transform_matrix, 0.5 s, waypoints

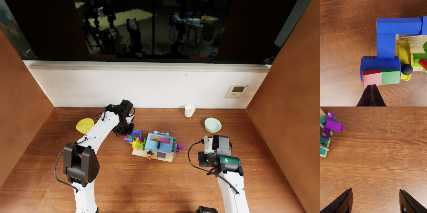R 249 -275 201, 49 1 -87, 3 -100 0, 43. L 407 138 161, 16 -2 -99, -19 -98 -1, 0. Camera -57 -32 886, 69 -3 -73, -1 -100 3
right matrix: 0.869 0.026 0.494 0.249 0.024 -1.000 0.010 -0.275 0.494 0.003 -0.870 0.201; gripper: 0.043
left matrix: 0.968 -0.193 0.160 0.407 -0.192 -0.981 -0.019 0.138 0.161 -0.012 -0.987 0.161; gripper: 0.000

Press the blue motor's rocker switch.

right matrix: 0.869 0.025 0.493 0.249 0.023 -1.000 0.009 -0.275 0.494 0.004 -0.870 0.200
left matrix: 0.965 -0.197 0.174 0.406 -0.192 -0.980 -0.044 0.144 0.180 0.009 -0.984 0.163
